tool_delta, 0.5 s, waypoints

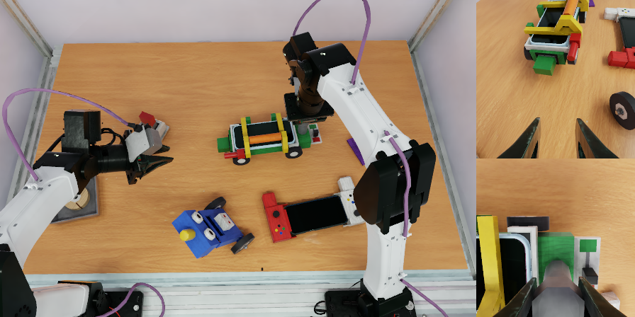R 165 729 422, 6 99 11, 99 -7 11, 30. L -158 705 316, 82 50 30, 34 0 -94, 26. Camera 863, 1 92 40, 100 -1 0

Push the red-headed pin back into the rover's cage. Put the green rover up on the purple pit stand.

R478565466500515546486 L498502501500500499501
